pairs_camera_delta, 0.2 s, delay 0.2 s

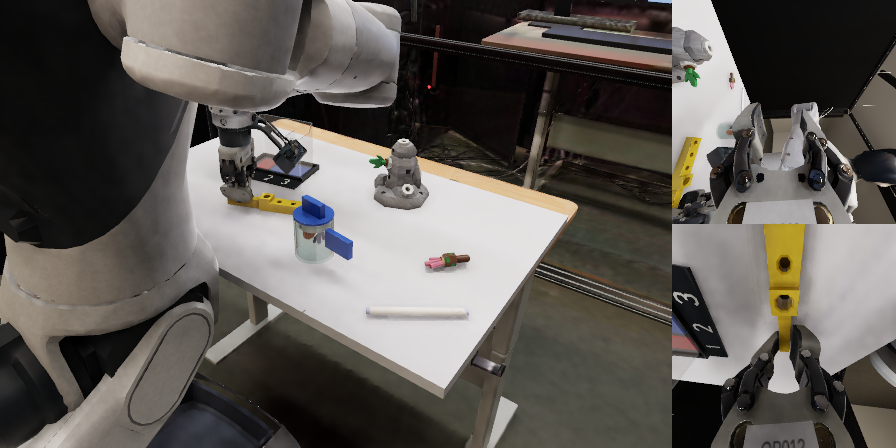R -180 -53 984, 0 85 52, -29 50 -82, 14. L 1 -282 933, 75 34 -56, 0 -85 -52, 48. Camera 490, 0 -85 -53

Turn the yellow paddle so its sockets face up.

R: position x=+0 y=+0 z=+0 rotation rx=+0.0 ry=+0.4 rz=+0.3 grip=+26 | L: grip=+1
